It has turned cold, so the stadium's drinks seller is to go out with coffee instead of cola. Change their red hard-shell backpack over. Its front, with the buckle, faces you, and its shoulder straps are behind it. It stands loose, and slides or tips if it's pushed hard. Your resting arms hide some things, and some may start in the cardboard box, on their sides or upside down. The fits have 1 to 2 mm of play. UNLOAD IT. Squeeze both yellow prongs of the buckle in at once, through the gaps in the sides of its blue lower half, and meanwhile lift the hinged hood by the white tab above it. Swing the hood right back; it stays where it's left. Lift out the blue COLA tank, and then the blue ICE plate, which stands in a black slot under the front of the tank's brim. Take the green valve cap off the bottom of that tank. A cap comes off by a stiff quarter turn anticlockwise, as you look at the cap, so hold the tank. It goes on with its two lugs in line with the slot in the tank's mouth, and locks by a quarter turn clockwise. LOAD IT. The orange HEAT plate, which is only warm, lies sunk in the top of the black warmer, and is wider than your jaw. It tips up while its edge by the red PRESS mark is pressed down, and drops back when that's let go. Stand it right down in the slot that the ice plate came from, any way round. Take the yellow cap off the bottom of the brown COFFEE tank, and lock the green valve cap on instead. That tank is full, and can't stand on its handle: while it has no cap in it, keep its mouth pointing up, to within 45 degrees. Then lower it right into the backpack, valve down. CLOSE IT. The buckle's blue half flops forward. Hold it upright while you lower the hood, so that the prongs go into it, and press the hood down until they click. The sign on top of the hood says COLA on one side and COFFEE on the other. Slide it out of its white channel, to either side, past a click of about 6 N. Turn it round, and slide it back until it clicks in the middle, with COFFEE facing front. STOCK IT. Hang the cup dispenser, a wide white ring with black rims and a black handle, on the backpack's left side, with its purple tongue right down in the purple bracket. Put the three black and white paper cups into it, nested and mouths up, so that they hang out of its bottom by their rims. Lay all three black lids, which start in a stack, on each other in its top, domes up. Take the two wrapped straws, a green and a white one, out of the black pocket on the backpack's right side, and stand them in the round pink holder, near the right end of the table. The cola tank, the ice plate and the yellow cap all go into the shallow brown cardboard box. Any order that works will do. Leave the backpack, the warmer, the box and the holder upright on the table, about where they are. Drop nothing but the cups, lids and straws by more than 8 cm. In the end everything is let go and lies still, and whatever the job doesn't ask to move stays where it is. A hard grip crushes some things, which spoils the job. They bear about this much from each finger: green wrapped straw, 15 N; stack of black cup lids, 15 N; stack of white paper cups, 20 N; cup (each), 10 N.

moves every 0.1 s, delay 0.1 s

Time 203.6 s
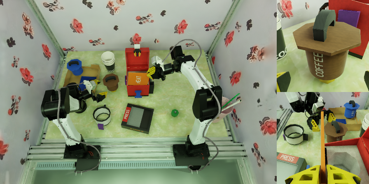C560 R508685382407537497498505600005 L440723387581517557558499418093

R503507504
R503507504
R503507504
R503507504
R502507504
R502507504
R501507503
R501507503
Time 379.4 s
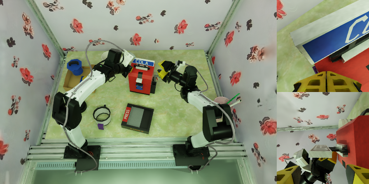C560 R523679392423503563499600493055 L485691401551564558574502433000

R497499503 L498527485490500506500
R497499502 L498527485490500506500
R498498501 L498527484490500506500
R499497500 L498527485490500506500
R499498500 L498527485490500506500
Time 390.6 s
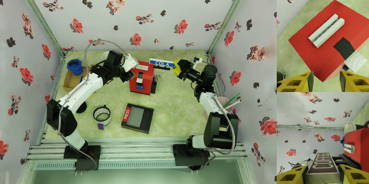C560 R542666388422497563501600506035 L486685388551569552556520420034

R481496491514506488490 L510455485527517505500
R478499488516507487490 L513447485530519504500
R482503489517509487490 L513442486532519503500
R484504491518511487490 L513442487532519503500
R486502490520511487490 L513442487532519503500
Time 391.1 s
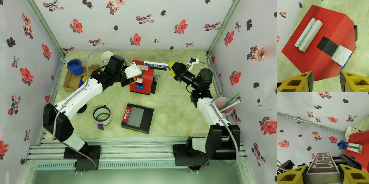C560 R533665381424495565516595526035 L490683381554565553533541415034

R487497488522511487490 L513443487532518503500
R488492487525511487490 L512443486532518503500
R488488485526511488490 L511443486532518503500
R488488484527510488490 L511442485532517503500
R489488484527510488490 L511443484532517503500
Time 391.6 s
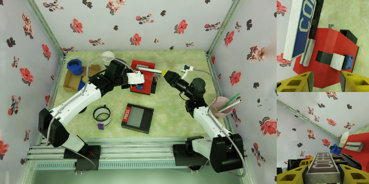C560 R525667373427490568533582547035 L494677374560559554508563422034

R494488491521509492490 L508448489526512500500
R495488492520509493490 L506450489525512499500
R495489493519508494490 L505451490524511498500
R493490490518507494490 L506451487524511498500
R496489494514506497490 L506451490521508496500
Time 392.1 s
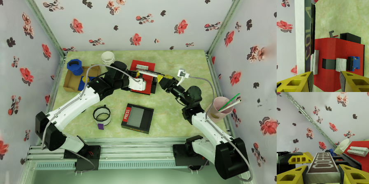C560 R521666367429483568544564562035 L497673369563556554489576436034

R498488495513506498490 L505450491519507495500
R498488496512506499490 L503452493518506494500
R496490494511505498490 L502452492518506495500
R496490494511504499490 L503452491518507494500
R497490494511504499490 L503452490518507494500
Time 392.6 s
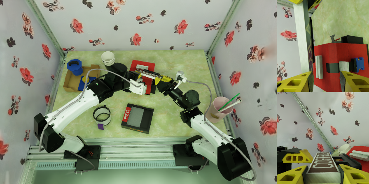C560 R519665365430479568548556567035 L499671367565554554482580442034

R496490494511504499490 L503453490517507494500
R497491496509504500490 L502454492515505494500
R499491498507504501490 L501456494514503493500
R501492500505503501490 L500457496512502492500
R501493501503502501490 L499457497512502491500
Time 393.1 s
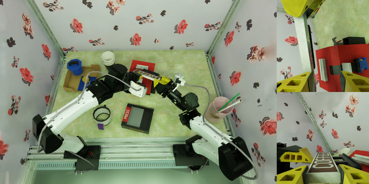C560 R518664363431475567551549571035 L500670365567553553476582448034

R501494501502502502490 L499457497511501491500
R501494501502502502490 L499457497511501491500
R500495501 L499461498510501492500
R500496501 L501471499507501494500
L503483501504500496500
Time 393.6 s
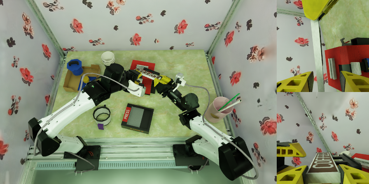C560 R518663363432472568551548571035 L499661364570544556481587455034

L503491502
L502494501
R499501501 L501496502
hold
R499501501
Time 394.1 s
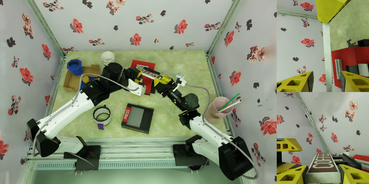C560 R518663363433472568551549571035 L499658364571541557483589457034

L500503501
L500504501
L500504501
L500504501
L501504501
L501504500
L500504500
L501504500
L501503500
L501503500
L501503500
hold
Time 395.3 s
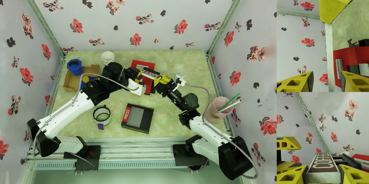C560 R518663363432472568551549571035 L500659364571541557483589457034

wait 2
L502503501
L504505502499500499500
L508509505498500498500
L511510507498499497500
L513511509
L513511509
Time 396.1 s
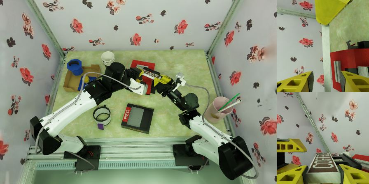C560 R518663363433472568551549571035 L502661366571542556484588454034

L511509509
L507505506
L506503505
L506501505
L507502506
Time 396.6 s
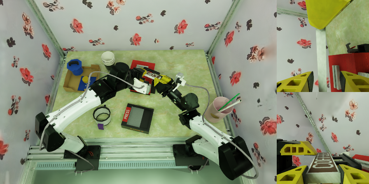C560 R518663363433472568551549571035 L506664368571542556485587454034

L508503507
L508501507
L506497505
L504494504502500498500
L503492502502500498500
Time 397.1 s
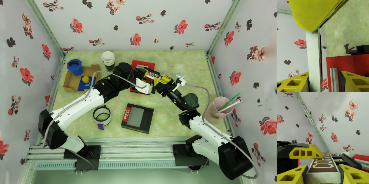C560 R518663363433472568551549571035 L507667370570544556484587453034

L503492502502500498500
L502493502502500498500
L502494502
L501494502
L501496502
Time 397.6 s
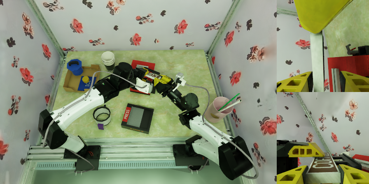C560 R518663363433472568551549571035 L508666370571542556485587454034

L501497501
hold
hold
hold
L500500500500500500466
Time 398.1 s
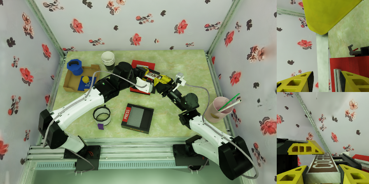C560 R518663363433472568551549571035 L508665370571541557486588454034

L499500500500500500466
L500501500500500500488
L499502500500500500492
L499502499500500500492
L499502499500500500492
L499502499
L499502499
L499502499
L499502499
L500502499
L500502499
L500502499
L500502499
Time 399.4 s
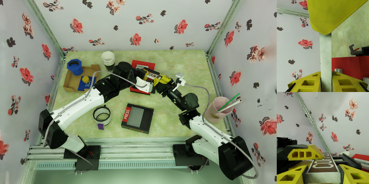C560 R518663363432473568552548571035 L508665371571540558486588455009

L499502499
L499502499
L499502499
L499502499
L499502499
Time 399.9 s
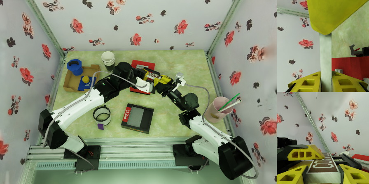C560 R518663363432473568552548571035 L508665371571540558487588455009

L499502499
L499502499
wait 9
R500500499500500500514
R500500500500500500514
R500500500500500500510
L500496500
L501494501
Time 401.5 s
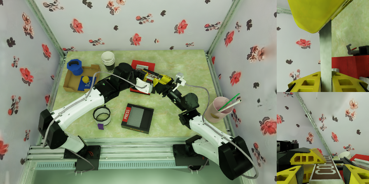C560 R518663363432472568551549571048 L508667370571542557485587454009

L501493501
L501494501
L501493501
L501494501
L501494501
L501494501
L501494501
L501494501
L500495501
L500497500
hold
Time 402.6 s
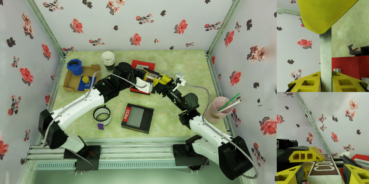C560 R518663363432472568551549571048 L508665371571541557486588454009

hold
R505503494500500499510
R511506489500500499510
R516509483500500499505
R517518482
R516524484495499498500
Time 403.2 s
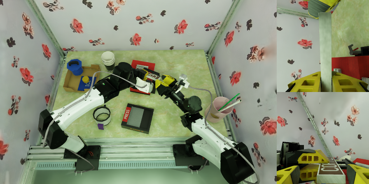C560 R523660358434466567551545573057 L508665371571541557486588455009

R514527485493498497500
R507524490492499497500 L500500500484491487492
R499521494491501496500 L500500500468482474492
R493520497490504495500 L500500500454475463492
R492519499489508493500 L500500500446471457492
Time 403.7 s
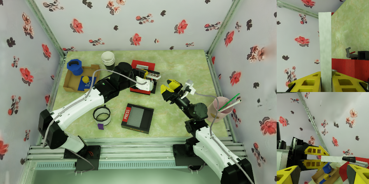C560 R525661353433468567552545573057 L508665371571540558506578438009

R495514501491513492500 L500500500442469454492
R498508504492517492500 L500502500440468453492
R501506505493519491500 L500503500440467452492
R503506506493520491500 L500504500439467452492
R505506506493521491500 L500504501439467452492
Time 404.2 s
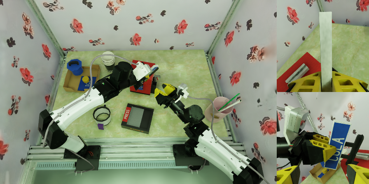C560 R520661349438476575562544565057 L507665371571539559561508421009

R505505505494521491500 L500504501439467451492
R508506506495518492500 L500504501455476465492
R509505507496517492500 L499504501458477467492
R507505506496516493500 L499504501459478468492
R504504504496514493500 L499504501461479470492
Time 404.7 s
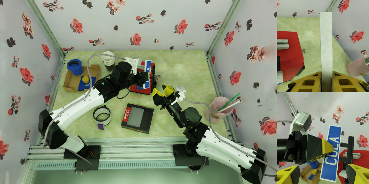C560 R519659347450481585574542553057 L507666370570539559567436463010

R500505502496513492500 L499504501460478468492
R502506503496514492500 L499504501458477467492
R502505502496513492500 L499504501460479469492
R504506504497511493500 L500504501455476465492
R505506505497508495500 L499504501450473460492
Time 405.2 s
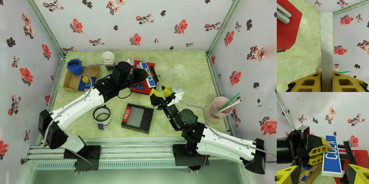C560 R518658346457485589580539545057 L508666369570540560544410509010

R505507505498506496500 L499504501461479469492
R502506503498503496500 L499505501474486480491
R500506503498502496500 L499505501486493490492
R499506502498502496500 L499505501492496495491
R499506502498501496500 L499505501495498497492
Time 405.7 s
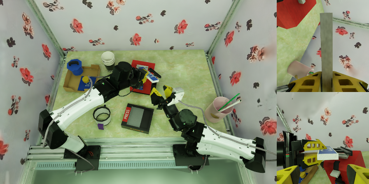C560 R519659347461486591583539541057 L508666369569541560516411542010

R499505501499501497500 L499505501496499498492
R499503500 L499505501
L500505500
L500504499
L500505499
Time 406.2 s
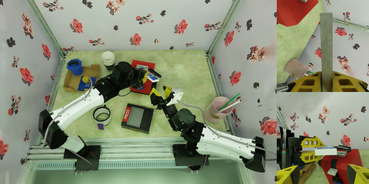C560 R519660347462488592584537540057 L508666369570541559513412545010

L500505500
L500505500
L500504500
L499504501
L499504501
L499504501
